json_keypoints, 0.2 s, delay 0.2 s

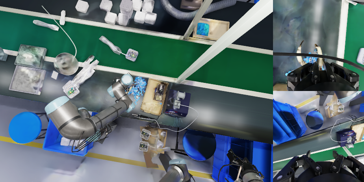R 374 -442 428, 48 1 -87, -1 100 1, 88. L 470 366 60, 7 7 -99, 90 43 10, 17. Camera 271 163 1338, 14 9 -99, 50 -87 0
{"right": {"points": [316.0, -442.8, 532.8, 374.6, -495.5, 427.5, 373.7, -388.0, 428.1]}, "left": {"points": [461.4, 356.6, 179.4, 486.7, 373.6, 61.8, 453.4, 357.5, 58.2]}}

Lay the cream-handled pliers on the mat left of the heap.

{"left": {"points": [416.6, 506.3, 165.3, 435.2, 527.3, 48.2, 416.6, 520.4, 45.7]}}
